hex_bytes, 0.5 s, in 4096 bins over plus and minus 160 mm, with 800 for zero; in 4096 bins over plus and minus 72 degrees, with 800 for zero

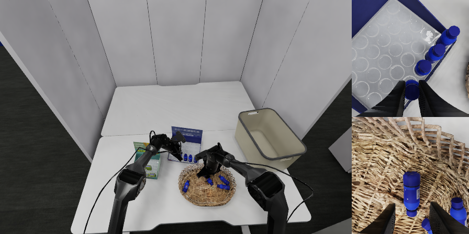R 155 907 435, -1 100 0, 88 0 47, 37. L -3 895 576, 43 87 23, 47 0 -88, 15. Camera 994, -2 72 69, 100 3 0

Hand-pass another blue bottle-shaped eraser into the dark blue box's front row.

7F78079DA8008008009C37AB805891800800800FFF
